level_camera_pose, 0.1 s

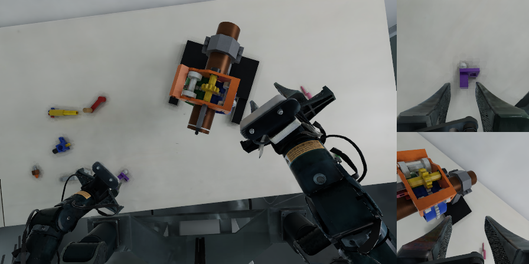R 130 394 75, -18 66 73, 73 -40 55, 50. L -276 638 -142, 12 98 16, 73 2 -68, 39. Camera 696, -1 100 2, 100 1 0
R532599269482566573573460555050 L431659215512598516573502432039

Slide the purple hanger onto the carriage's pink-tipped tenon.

R533599269482566573573460555050 L431662215513598515574501432040
